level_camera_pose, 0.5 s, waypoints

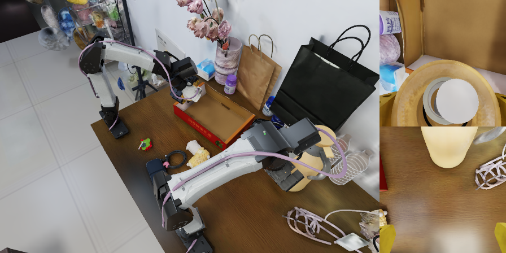R 246 601 297, 36 89 27, 57 2 -82, 94. L -2 763 752, 40 85 34, -57 52 -63, 82. Camera 909, 0 81 59, 100 0 0
R561650324536589527557502418094 L500691438540585534443552437082

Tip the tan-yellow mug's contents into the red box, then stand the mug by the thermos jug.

L507686440546576546450565443068
